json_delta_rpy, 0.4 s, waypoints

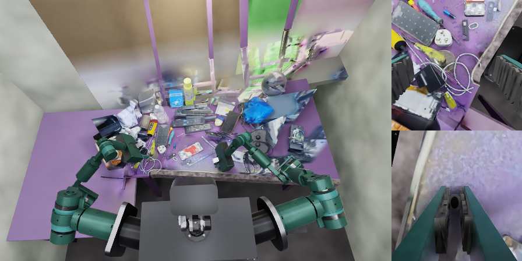R 370 -131 21, -6 30 -95, 98 19 0, 10. L 413 286 196, 22 -42 -88, -89 -45 -1, 79. Camera -119 -9 1429, 46 0 -89, -4 -100 -2

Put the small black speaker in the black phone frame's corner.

{"right": {"position": {"x": 14.7, "y": 11.2, "z": 40.7}, "rotation": {"roll": 0.0, "pitch": 0.1, "yaw": -9.8}, "grip": 0.09}, "left": {"position": {"x": -0.1, "y": -2.4, "z": 0.2}, "rotation": {"roll": -0.1, "pitch": -0.1, "yaw": 0.0}, "grip": 0.99}}
